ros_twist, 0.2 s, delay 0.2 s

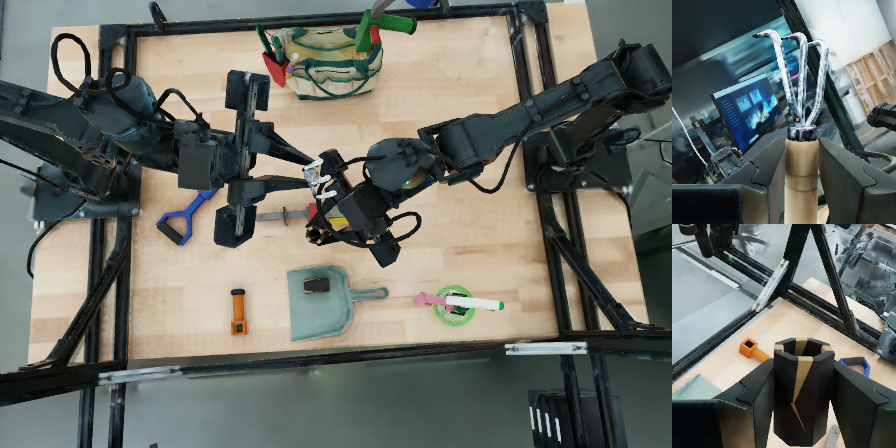R -168 31 257, -36 82 -44, 83 50 25, 28. L -151 34 488, -30 -94 14, -86 21 -47, 16. Camera -319 11 986, 22 -1 -98, -6 -100 -1

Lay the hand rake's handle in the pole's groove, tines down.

right_twist: {linear: {x: -0.132, y: 0.000, z: -0.207}, angular: {x: -0.58, y: 0.00, z: 0.02}}
right_gripper: {position: 0.000}
left_twist: {linear: {x: 0.000, y: 0.000, z: 0.000}, angular: {x: 0.00, y: 0.00, z: 0.00}}
left_gripper: {position: 0.000}
